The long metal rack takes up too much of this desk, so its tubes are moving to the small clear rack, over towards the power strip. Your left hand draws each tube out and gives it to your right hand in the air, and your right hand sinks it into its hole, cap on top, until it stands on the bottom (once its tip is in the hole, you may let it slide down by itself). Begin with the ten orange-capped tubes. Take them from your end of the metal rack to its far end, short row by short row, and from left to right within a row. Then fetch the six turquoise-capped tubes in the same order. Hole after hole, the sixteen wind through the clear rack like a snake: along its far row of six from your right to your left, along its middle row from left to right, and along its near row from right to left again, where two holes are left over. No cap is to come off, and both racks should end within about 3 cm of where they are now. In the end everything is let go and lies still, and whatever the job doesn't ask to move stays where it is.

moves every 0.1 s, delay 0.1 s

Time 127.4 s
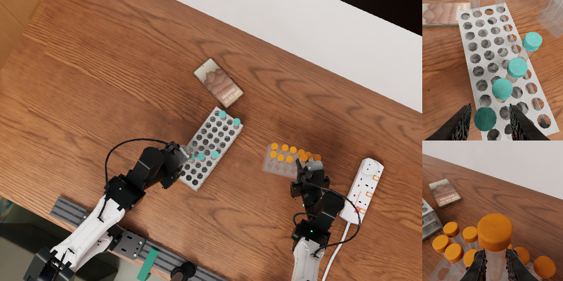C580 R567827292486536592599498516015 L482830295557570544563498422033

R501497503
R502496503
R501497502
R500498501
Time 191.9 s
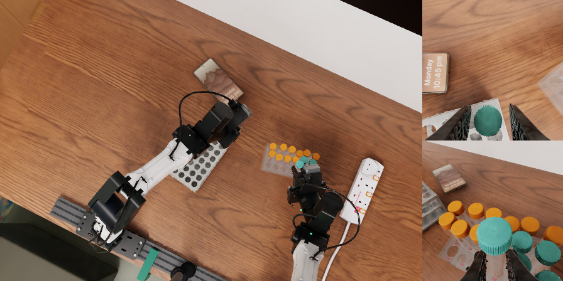C580 R565832288483545588598505517014 L522835321555575536563491422033

L500502499
L500502499
L500502499
hold
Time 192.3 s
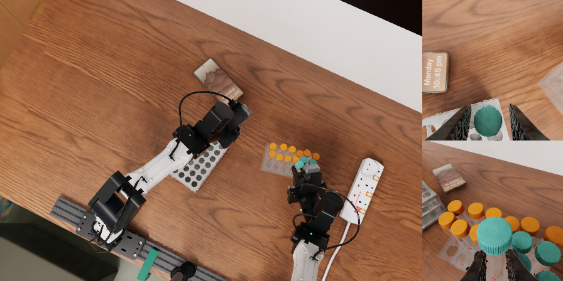C580 R565832288483545588598504517014 L522835321555575536563491423033

hold
hold
hold
hold
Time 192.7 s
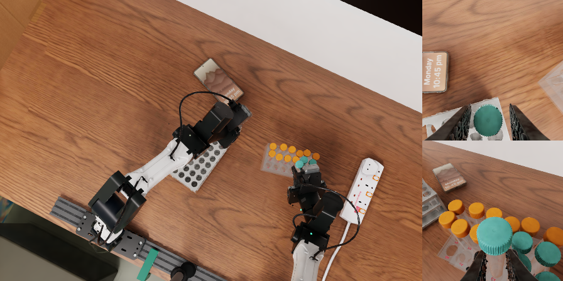C580 R565832288483545588598503518014 L522836321555576536562491422033

hold
hold
R500500500500500501524 L500499500500500500495
R500500500500500500524 L500499500500500500495
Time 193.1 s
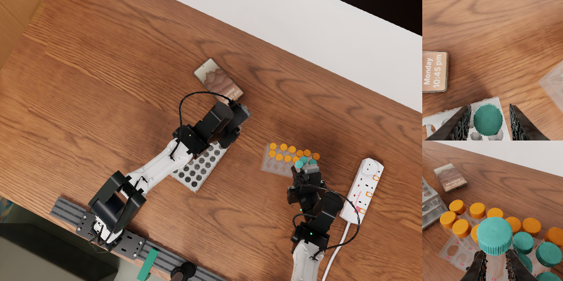C580 R564832288482545587598503518020 L522836321555576536562491422031

R500499500500500500513 L500499500500500500492
R501500500 L500499500500500500492
L500499500500500499492
L500499500500500500492
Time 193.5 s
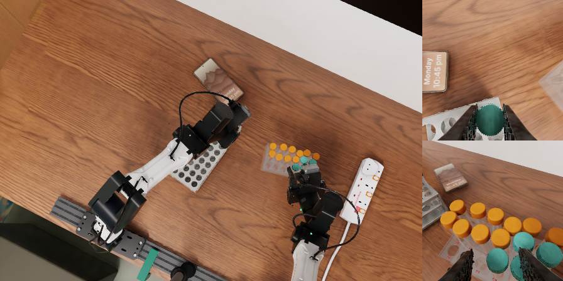C580 R564832288482545587598503519037 L522836321555576536562491422021

L500500500500500500492
L500499500500500500495
L500499500500500500506
R502491503 L503489503501500498500
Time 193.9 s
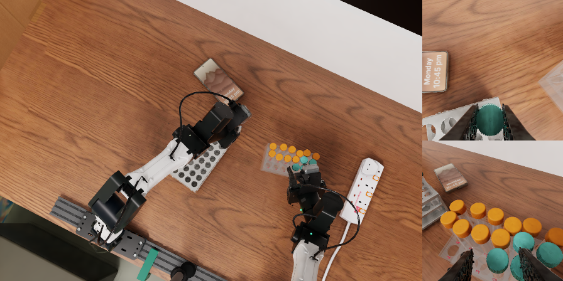C580 R564832288482545587598503519037 L522836321555576536562491422021

R503482505502500499500 L505478506502500497500
R502470505503500499500 L505465506503500497500
R501460503504499498500 L506453507504500496500
R495449499505497498500 L506438508505500494500
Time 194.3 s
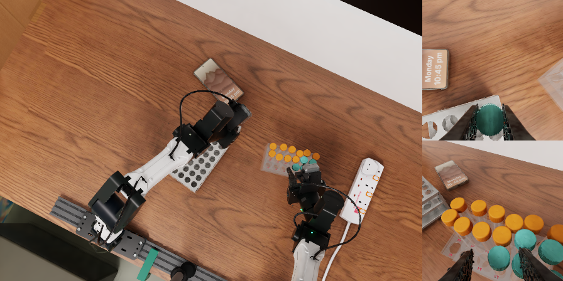C580 R564832287481548586598506519037 L521835321554577534562491422021

R490441497507495497500 L505427507506500494500
R484442494508492497500 L503421506506500493500
R479444492508490497500 L502419504507500493500
R474453490509487497500 L502424498506504493500
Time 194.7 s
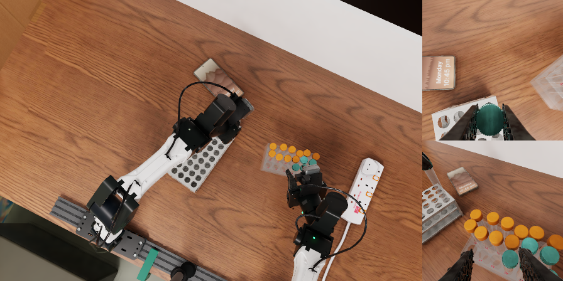C580 R561821284477548585597507523037 L521822322552578534563491423021

R470459488510486497500 L503430491506509494500
R465469486509484498500 L509438478506520494500
R462477484508483498500 L514444466507529493500
R462485483507483499500 L520452452508540492500
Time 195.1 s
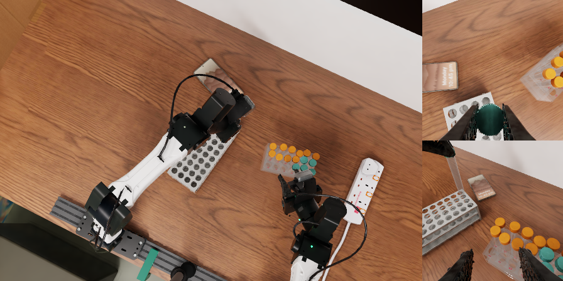C580 R553812280467543584594505535037 L521810319554579529556492417021

R463492482506484499500 L525458441509548491500
R466495484504486499500 L528462434509554490500
R469495486504488499500 L531464428509558489500
R472494494504490499500 L530469432509556489500
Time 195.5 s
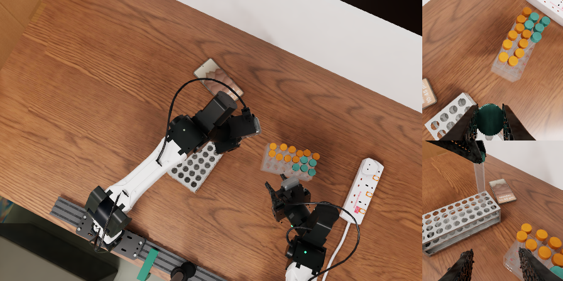C580 R544810276455540580588503548037 L525804304563578504516492402021

R475495501503492500500 L529480438507553490500
R478495509502495500500 L523489450505543491500
R481497513 L519491459504535491500
R486499514 L512491472503523492500
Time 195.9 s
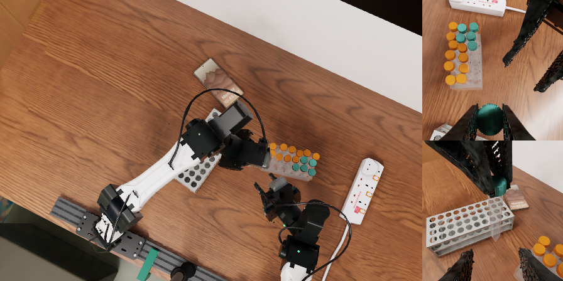C580 R536809277448537577583500556037 L532802287560576476468494405021

R491497515 L508492481501515494500
R496493512 L506491488500509495500
R498491509501503500500 L506490491499506495500
R500488507502503500500 L506489492499504495500
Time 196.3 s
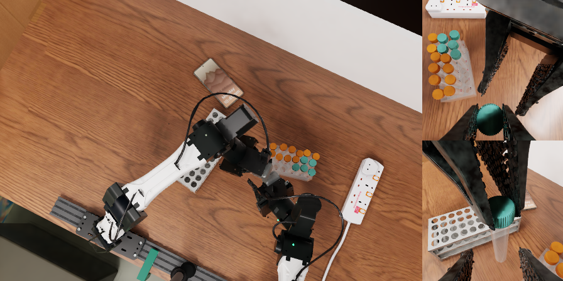C580 R533812279447539575582502557037 L533803283557576469456497410021

R500489506 L506488492499503495500
R500489505 L506488493499503496500
R499489505 L506488493499503496500
R500490504 L505490494499503496500
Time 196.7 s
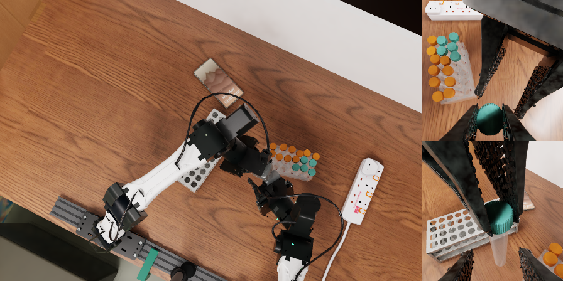C580 R533811280448538576583502556037 L534802282558575468455497411021

R500493503 L503495495
R500496501 L501498497
R500497501
R500497500
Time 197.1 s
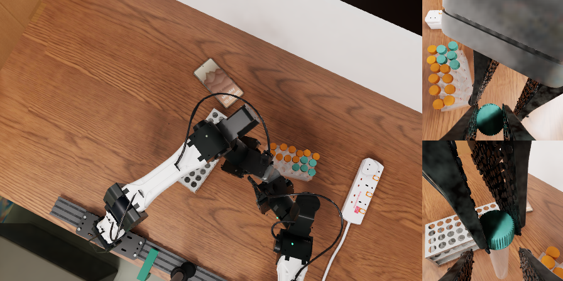C580 R533809281449538577584502555037 L535800281559573466453498412021

R500498500
hold
hold
R501499499500500499495
R502499500500500499495
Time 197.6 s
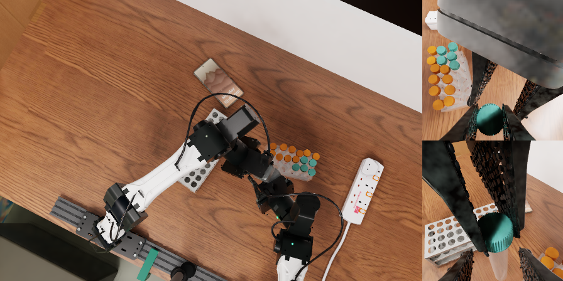C580 R533809281449538577584501555037 L535800281560573466452498412021

R502499500500500499492
R502500499500500500492
R502502499500500500492
R502502499500500500492
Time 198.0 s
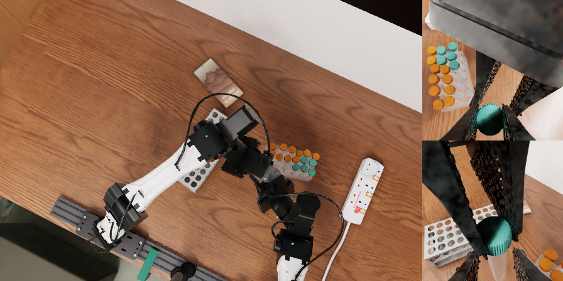C580 R533808282449537577584501555026 L535800281560573466452498412021

R502502499500500500492
R501502498500499500492
R500502498500499500492
R500502499500499500493
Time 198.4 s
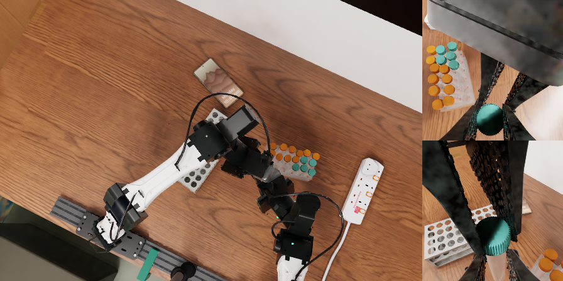C580 R533808282449537577584501555016 L535800281559573466452497412021

R500502499499499500494
R500502499499500501495
R500502499499500501506
R500502499
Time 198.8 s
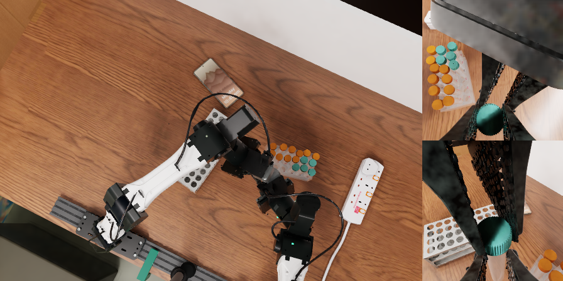C580 R533808282449537577583499555015 L535800281559573466452497412021

R500502499
hold
hold
L500500501501499500514
L500500501501499500512
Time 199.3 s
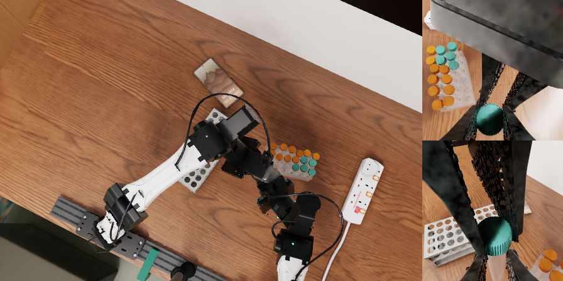C580 R533808281448537577583500556015 L535800281559573466452497412023

L500500501500499500506
R500502500
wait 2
R502502499 L495498502
R504503497 L490496504
R514503498499504500500 L480493509
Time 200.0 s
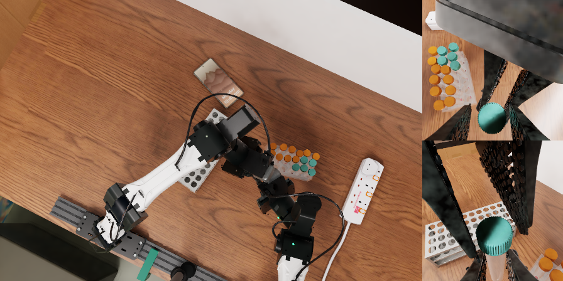C580 R533808281448537577583501555014 L535800281560573466452498412032

R522504499500506500500 L470489515
R534509505501513500500 L465487521502501499500
R541514511501519500500 L465484519503502496500
R545525515499522500500 L468482517504503494500
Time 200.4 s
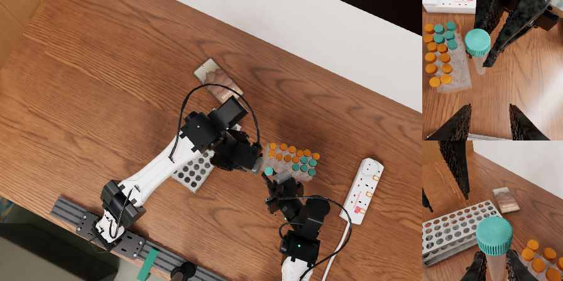C580 R541809282456535582588499548014 L526802286556575465455492411032

R547537516496525502500 L467482515504504494500
R539541513495520502500 L466483513503504494500
R529540509495516502500 L469484513504504494500
R519532507497510501500 L474484511504504494500
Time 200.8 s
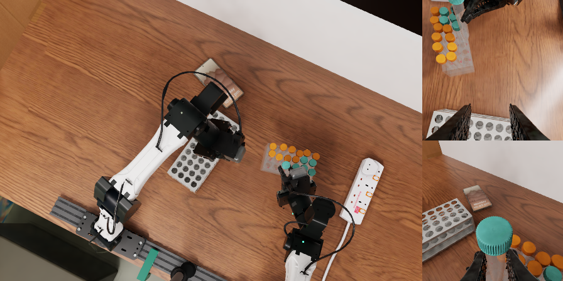C580 R553817287472534590596500530014 L515801293555576465455492411032

R513527505497507500500 L479484508504503494500
R510516505499504499500 L487484504504503493500
R509507505500503498500 L492485501504503494500
R508503504501503498500 L495485497503502495500
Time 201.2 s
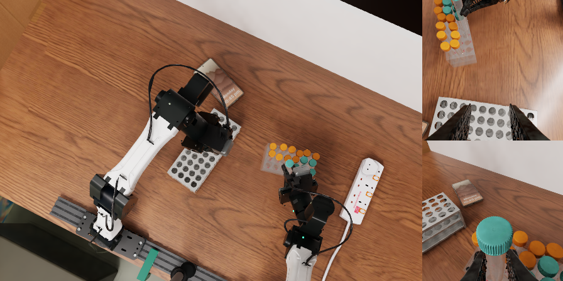C580 R556824288476536590597501525014 L509801296556576466454494412032

R506502503500503498500 L497485496502502495500
R506502503 L497485497501501496500
R505502502 L497485497501501496500
R505502502 L498486498502500495500
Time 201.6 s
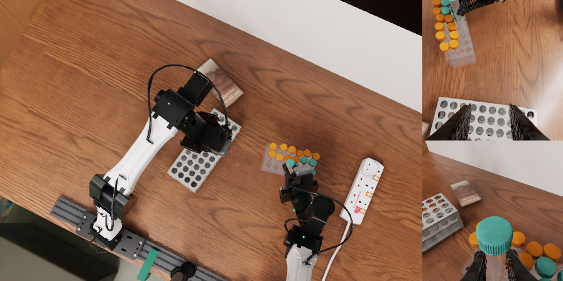C580 R557824289477535591597500524014 L509800296556576465452495412032

R505502502 L498489498502500496500
R504502502 L498492497
R503501502 L499498499
R502500501 L500503500
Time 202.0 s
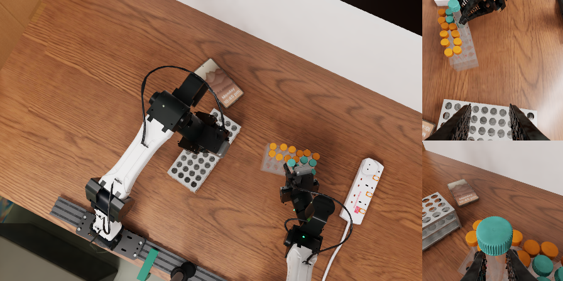C580 R558825289479536591597500523014 L508796295559574467452499412032

R501498501 L500503501
R500498501 L500503500
R500498501 L500503500
R500498501 L500503500
R500498501 L500503500
R500498501 L500503500
R500498501 L500503500
R500498501 L500503500
R500498501 L500503500
R500500501 L500503500
R500503502 L500503500
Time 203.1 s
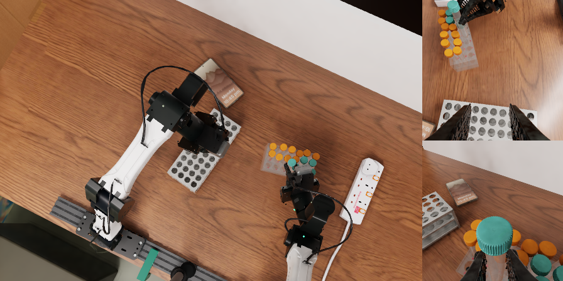C580 R558825289480536591598500522014 L508796295559574467452499412032

R500509502499499500500 L500502501
R499513502498498501500
R499515502498498500500
R499514502498497500500
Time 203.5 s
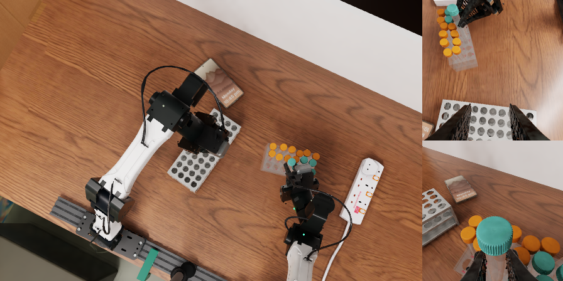C580 R559828290479538590598501522014 L508797295558574466452498412032

R499511501
R498508501
R498503500
R497501499
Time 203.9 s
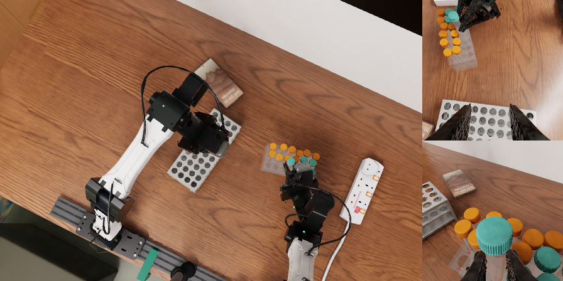C580 R559832291479540589597502523014 L508797295558574466452498412032

R497500499
R497500499
R497500499
R497500499
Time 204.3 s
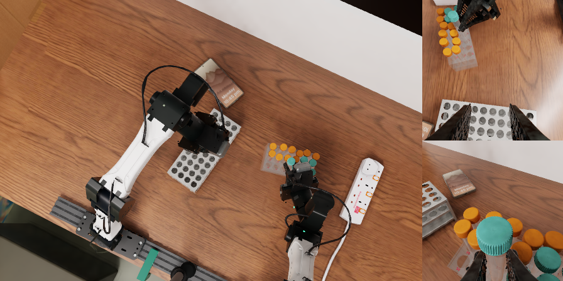C580 R559832291479540589597501523014 L508797295558574466452498412032

R497501499
R498501499
R499502499
R500502499
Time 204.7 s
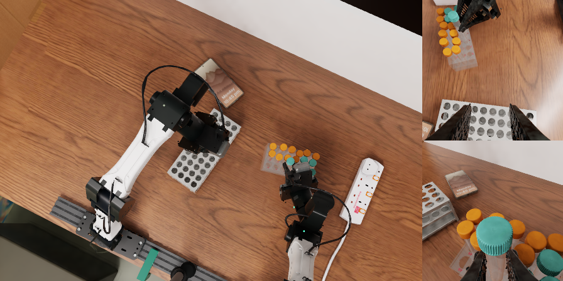C580 R558832291477539589597501524014 L508797295558574466452498412032

R500502499
hold
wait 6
R500501499499500500524
R500501499499500500525
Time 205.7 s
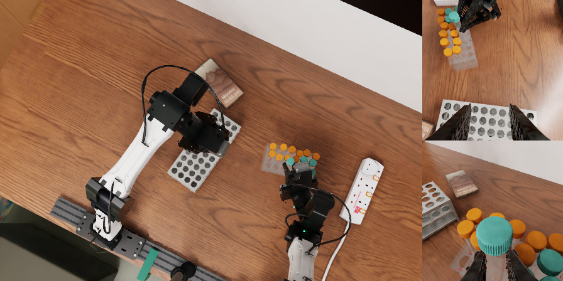C580 R558832291477539589597501525020 L508797295558574466452498412032

R500501499499500500514
hold
hold
hold
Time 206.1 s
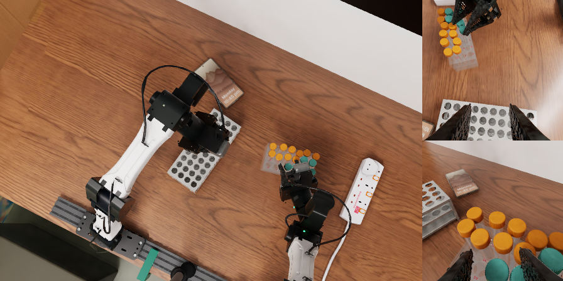C580 R558832290477539589597501525038 L508797295558574467452498412032

R501492502501500500500
R502486503502500499500
R502480497501500500500
R502475490
